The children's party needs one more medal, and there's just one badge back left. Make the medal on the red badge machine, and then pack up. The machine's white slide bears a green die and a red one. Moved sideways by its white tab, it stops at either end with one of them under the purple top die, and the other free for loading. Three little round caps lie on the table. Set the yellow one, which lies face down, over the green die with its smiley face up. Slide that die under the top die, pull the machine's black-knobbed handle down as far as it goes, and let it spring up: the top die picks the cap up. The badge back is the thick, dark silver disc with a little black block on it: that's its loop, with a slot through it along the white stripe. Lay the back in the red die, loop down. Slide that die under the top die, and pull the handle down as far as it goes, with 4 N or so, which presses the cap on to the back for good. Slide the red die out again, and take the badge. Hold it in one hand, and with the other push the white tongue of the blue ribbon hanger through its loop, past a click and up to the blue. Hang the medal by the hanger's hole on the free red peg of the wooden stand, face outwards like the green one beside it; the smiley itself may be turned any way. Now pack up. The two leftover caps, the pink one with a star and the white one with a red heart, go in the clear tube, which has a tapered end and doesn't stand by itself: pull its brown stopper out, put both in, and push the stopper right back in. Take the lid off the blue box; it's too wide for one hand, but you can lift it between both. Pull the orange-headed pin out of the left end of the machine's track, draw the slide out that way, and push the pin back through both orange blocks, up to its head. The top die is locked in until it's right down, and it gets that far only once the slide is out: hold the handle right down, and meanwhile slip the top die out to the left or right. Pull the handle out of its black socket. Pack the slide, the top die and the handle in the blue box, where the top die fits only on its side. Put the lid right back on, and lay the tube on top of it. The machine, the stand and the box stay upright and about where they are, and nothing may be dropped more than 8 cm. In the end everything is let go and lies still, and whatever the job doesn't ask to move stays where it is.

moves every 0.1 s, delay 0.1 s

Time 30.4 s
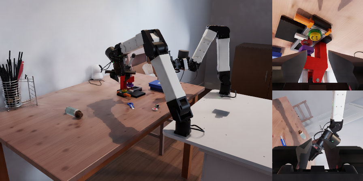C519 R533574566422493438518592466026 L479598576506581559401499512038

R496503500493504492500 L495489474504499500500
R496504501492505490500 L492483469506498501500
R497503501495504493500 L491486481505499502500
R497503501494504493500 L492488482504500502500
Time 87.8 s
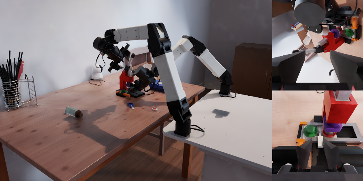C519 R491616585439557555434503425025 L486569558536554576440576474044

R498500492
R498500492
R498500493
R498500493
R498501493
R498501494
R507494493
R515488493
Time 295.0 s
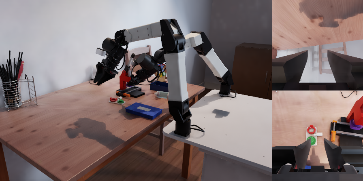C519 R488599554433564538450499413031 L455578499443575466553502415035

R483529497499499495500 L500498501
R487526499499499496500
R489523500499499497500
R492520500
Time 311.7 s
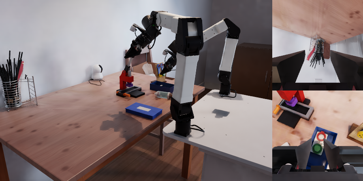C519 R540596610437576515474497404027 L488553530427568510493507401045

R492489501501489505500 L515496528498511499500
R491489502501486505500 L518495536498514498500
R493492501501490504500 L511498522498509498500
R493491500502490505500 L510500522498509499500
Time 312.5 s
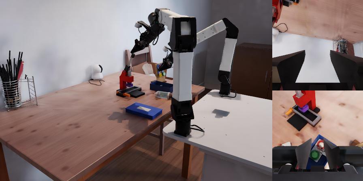C519 R536591612428570500499498400027 L496551551433569526468503405045

R497497499 L508502532499511499500
R497497499 L511504540499513499500
R497496499 L508502526499509499500
R497497499 L506503526499509499500
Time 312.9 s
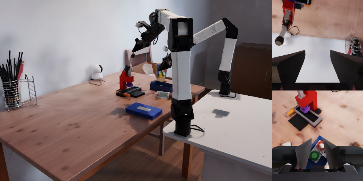C519 R536590612428569498501499400027 L498552562436570532456502410045

R498497499 L505505532499510499500
L506509540499512499500
L505511541499512499500
L503511540500512500500
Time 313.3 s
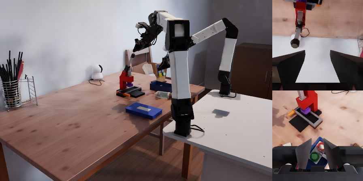C519 R536590612427568498502499400027 L499554574441571538446501416045

L502512537499511500500
L498513531500508500500
L495514523500505499500
L494513518500504499500
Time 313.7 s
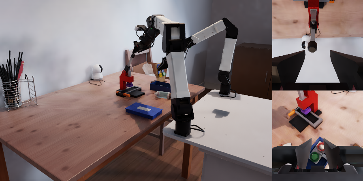C519 R536590612427568498502499400027 L499558586445571544437500422045

L496508512501503499500
L496508509
L496508508
L497509508
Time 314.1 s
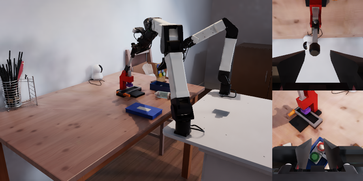C519 R536590612427568498502499400027 L496561589446571545436500423045

L497509508
L497508507
L497507507
L497507507
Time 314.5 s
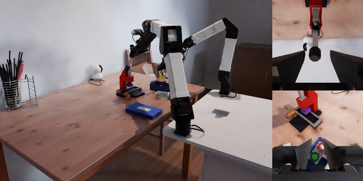C519 R535590612427568498502499400027 L495564591446571545436500423045

L499505506
L500503504
L501502503
L501502503
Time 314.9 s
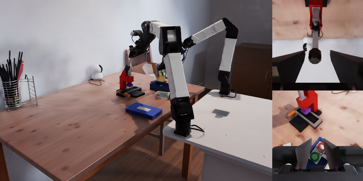C519 R535590612427568498502499400027 L494565592446571545436500423045

L501502503
L502502503
L501502503
L501502502
hold
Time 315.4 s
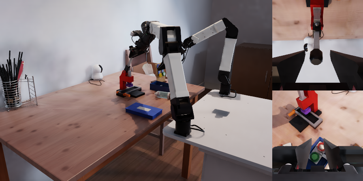C519 R535590612427568498502499400027 L494566592447571546435501424045

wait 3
R494503492499497500500
R489506484499493500500
R482509476499487501517
R478510473499483502517
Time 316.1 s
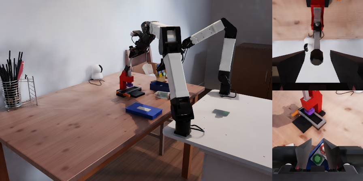C519 R532591607427568491510497401034 L494566593447571546435501424045

R482507479499487502509
R483505482499486503500
R480506483499483503500
R478507484499479505500
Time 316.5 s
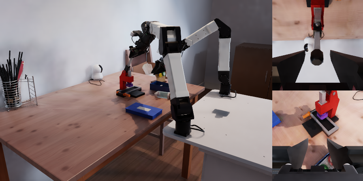C519 R525593600428566478526496404043 L494566593447571546435501424045

R480506488498479505500
R481506493497479506500
R483507497497480506500
R483511498497480507500
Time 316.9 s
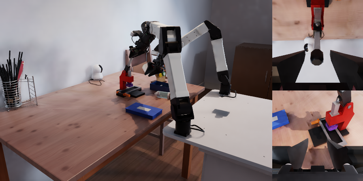C519 R515595596432558455553496415043 L494566593447571546435501424045

R483512499496480508500
R481516499495481509500
R481518498495482509500
R482521502496488506500
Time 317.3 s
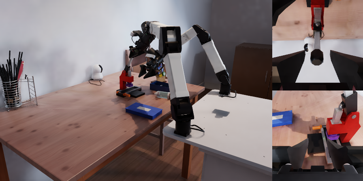C519 R507599596438549439570499428043 L494566593447571546435501424045

R484522507497493503500
R491516506498497500500
R493515506
R492514506
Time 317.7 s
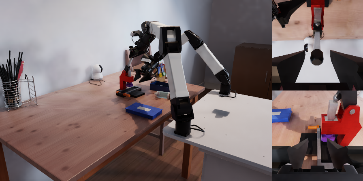C519 R501605598440544433575502434043 L494566593447571546435501424045

R493516507
R497514506
R497512504
R497511503
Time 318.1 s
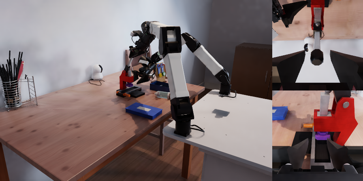C519 R497608600441544433576502434043 L494566593447571546435501424045

R498512502
R498512502
R498511502
R498511502
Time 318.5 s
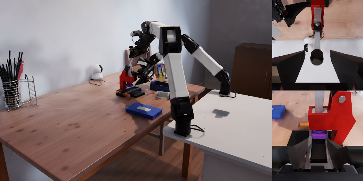C519 R495611601441544433576502435043 L494566593447571546435501424045

R500510501
R502508500
R503507500
R503506500
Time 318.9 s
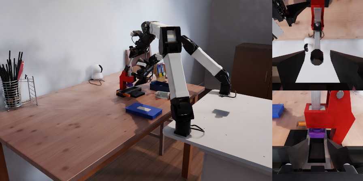C519 R494612602441544433576502435043 L494566593447571546435501424045

R503506500
R503506500
R502505500
R501503500
R501501500
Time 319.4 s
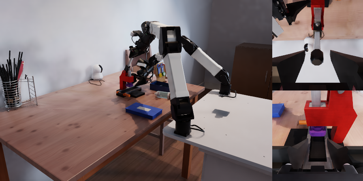C519 R495613602441544432576500435043 L494566593447571546435501424045

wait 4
L500499500500500500495
L500499500500500500495
L500500500500500500490
L500500499499500500490
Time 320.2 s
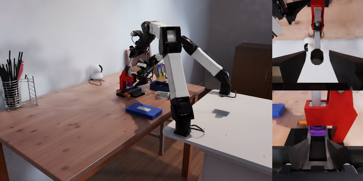C519 R495613602441544432576500435043 L494566593447571546435501424040

L500500499499500500490
L500501500499500500490
L500501500500500500490
L500500500500500501490
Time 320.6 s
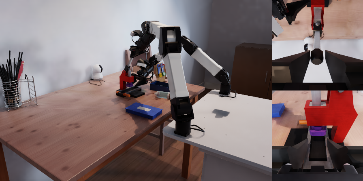C519 R495613602441544432576500435043 L494566593447572546435501424025

L499499500500500501490
L499498500501500501490
L499498500501500500495
L499498500500500500495
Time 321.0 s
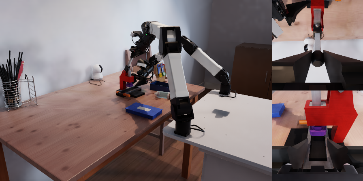C519 R495613602441544432576500435043 L494566593447572545435500424021

L499498500500500500495
L499499500500500500505
hold
hold
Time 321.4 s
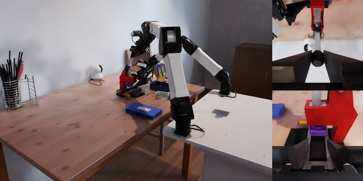C519 R495613602441544432576500435043 L494566593447572545435500424021

L504504496503500503500
L510509492505500507500
L516516488508499511500
L519523485510499513500
L513518489508500510500
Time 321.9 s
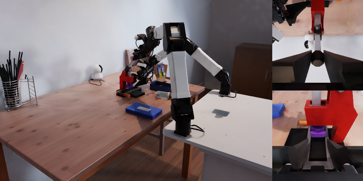C519 R495613602441544432576500435043 L499570589441562551435501424021

L510520491509500510500
L511527490510500512500
L510523492507500510500
L506521495507500509500
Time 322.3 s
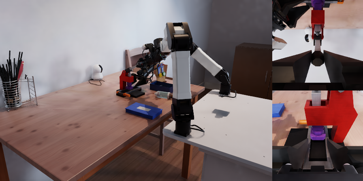C519 R495613602441544432576500435043 L503579585433546558435501424021

L504521496507500509500
L504522496506500508500
L504520497503500506500
L503519498502500505500
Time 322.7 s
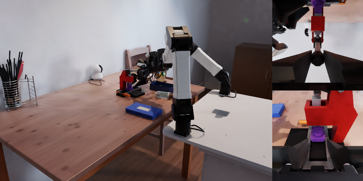C519 R495613602441544432576500435043 L505585584428532562435502424021

L502517498502500504500
L501516498501501503500
L501514498
L501513499498501501500
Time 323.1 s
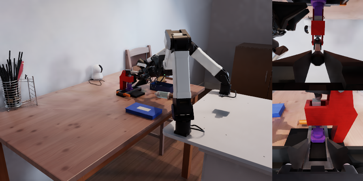C519 R495613602441544432576500435043 L505589584427525563435502424021

L501515499
L501516499
L501517499
L501514499
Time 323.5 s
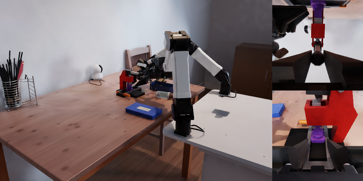C519 R495613602441544432576500435043 L505591584426523563436502424021

L502511499
L502511499497502499500
L502512499497502499500
L502511499497501499500
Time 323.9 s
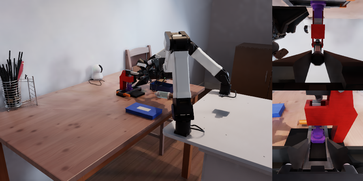C519 R495613602441544432576500435043 L505591584426522563436502424021

L502511499497501499500
L502511499496502499500
L502511499496502499500
R496501496 L502511499496502499500
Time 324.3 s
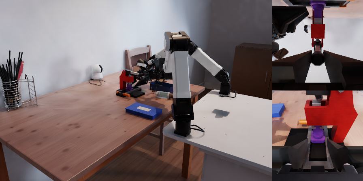C519 R495613602441544432576500435043 L505591584425522563436502423021

R493503492 L502511499497502498500
R492503491 L502511499497502498500
R492502492 L502510500497502499500
R493501495 L502509500497501499500
R493501496 L502509500497501499500
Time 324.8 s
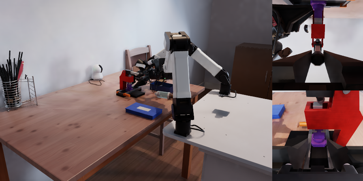C519 R493614599442543431576499435043 L505591584426521563436502424021

R493502495 L502509499497501499500
R493502494 L502509499497501499500
R492502494 L502509500497501499500
R494501497501501500460 L502509500497501499500
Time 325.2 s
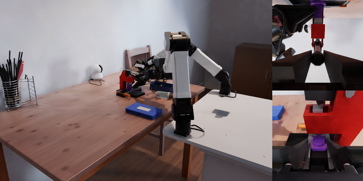C519 R491614596442543431576499436043 L505591584426521563436502424021

R496502499501501500460 L502509499497501499500
R498502500501501500471 L502509499497502499500
R499502499500500499473 L502509499497502499500
R499502499500500499473 L502509500497501499500
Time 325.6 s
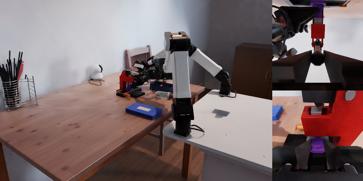C519 R490614596441543432576501435027 L505591584426521563436502424021

R500502499500500499473 L502509500496501499500
R500502499 L502509499496501499500
L502509499497502498500
L502510499497502498500
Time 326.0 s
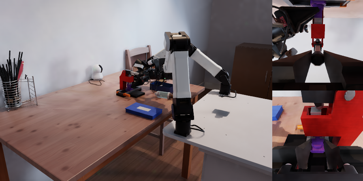C519 R490614596442544432576500435027 L505591584425521563436502423021

L502510500497502499500
L502509500497501499500
L502509500497501499500
L502509499496501499500
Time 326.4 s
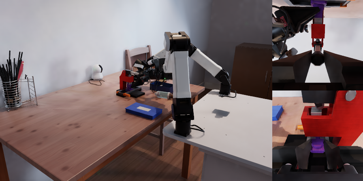C519 R490614596442543431576500435027 L505591584426521563436502424021

L502509499497501499500
R502501502 L502509499496501499500
R504501505 L502509499496501499500
R504501505 L502510499496501499500
R506502507 L502509499497501499500
R507502509 L502509499497502499500
R507501509 L502509499497502499500
R508501509 L502509500496501499500
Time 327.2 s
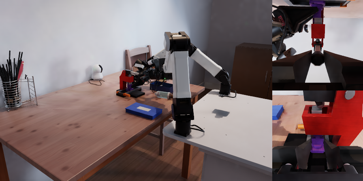C519 R491614597442543431577501436027 L505591584426521563436502424021

R508502510 L502509500496501499500
R508502509 L502509499496501499500
R508502509 L502509499497502499500
R508502509 L502509499497502499500
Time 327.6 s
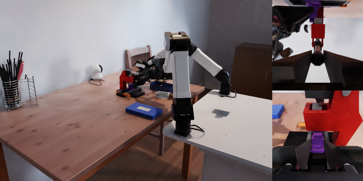C519 R492614599441543431577501436027 L505591584426521563436502424021

R507502508 L502509499497501499500
R508502509 L502509500496501499500
R509502510 L502509499496501499500
R508501509 L502509499496501499500
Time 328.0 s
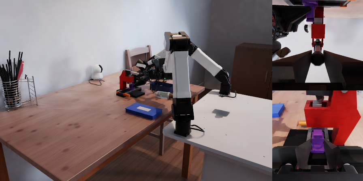C519 R494614600441543431577501436027 L505591584426521563436502424021

R505500506 L502509499497501499500
R504500504 L502509499497501499500
R504500504 L502509499497501499500
R504500504 L502509499497501499500
R503500504 L502509499497501499500
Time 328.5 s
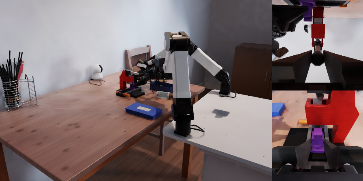C519 R495614602441543431576501436027 L505591584426521563436502424021

R502500503 L502509499497501499500
R502500501 L502509499496501499500
L502509499496501499500
L502510499496501499500
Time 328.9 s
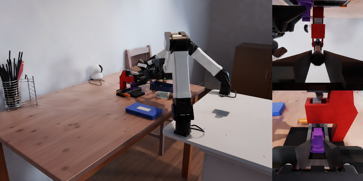C519 R495614602441544432576501435027 L505591584426521563436502424021

L502509499496501499500
L502509499497501499500
R503492501 L502505499496502498500
R506486502 L502502499496502497500
R506484501 L502501499495501497500
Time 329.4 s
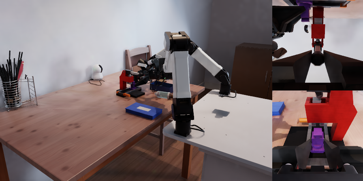C519 R496614603441545433575500434027 L505591584426522564435502424021

R504481497498499502490 L502500499497500498500
R503481494498498503490 L501498499
R503480493497497503490 L501498498
R501482494497497503490 L500496498499500500500
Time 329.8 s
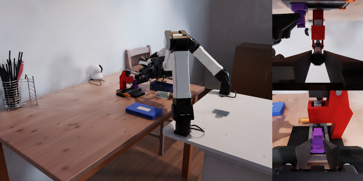C519 R499610604442547434575498433027 L505591584427527563435501424021

R499481496498498505490 L500496498
R498480497499498506490 L500495498499499500500
R498479497499498506490 L500494499
R497483497499498505490 L500495499
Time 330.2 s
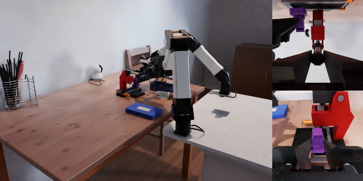C519 R500608604442547433575497434027 L505591584428528563434500425021

R497486497499498505490 L500495499
R496488498499498505490 L500495499
R496488498499498505490 L500495499
R496488498499498506490 L500495499
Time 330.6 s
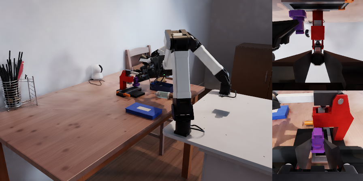C519 R500607603443548433575497434027 L505591584428529563434499425021

R495488498499498506490 L500495499
R496490499500499505490 L500496499
R498494499 L500496499
R499497499 L500497499
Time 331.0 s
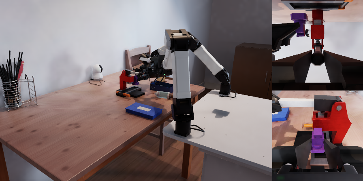C519 R499605603441545432575500434027 L505590584428528563434500425021

L500498499
hold
hold
hold
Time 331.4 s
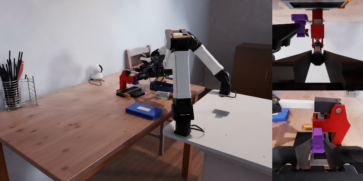C519 R499604603441544432576500435027 L505590583427528563435500424021

L499499500500500500527
L499500500500500499527
L500501501500501499517
L500501502
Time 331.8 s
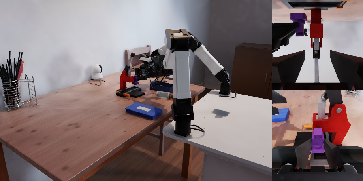C519 R499604603441544432576500435027 L505590583426528562436499423047

L500500502
L500500502
hold
hold
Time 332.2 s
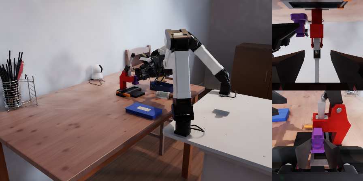C519 R499604603441544432576500435027 L505590583427528562435500424047

hold
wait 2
R502499500497503494490 L503499498
R505498500493507487490 L506498495
R507497500492510483490 L512496490
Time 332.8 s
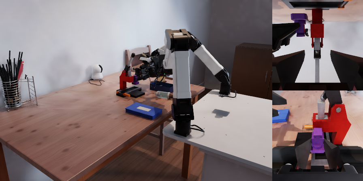C519 R500604603442545432574495433027 L506590583427528563435500424047

R508498501492512482490 L515494487
R508499501492512481490 L510497490
R508500502492512481490 L503500495
R509499502493513481490 L500502497
